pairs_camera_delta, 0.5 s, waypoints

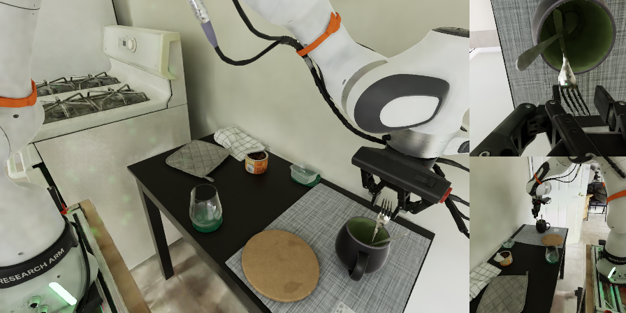R 329 112 505, 11 78 61, -61 -43 67, 41. Camera 518, 1 -85 -53

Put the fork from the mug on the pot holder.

position x=+9 y=+1 z=+3 rotation rx=+0.4 ry=+1.0 rz=-0.3 grip=-41
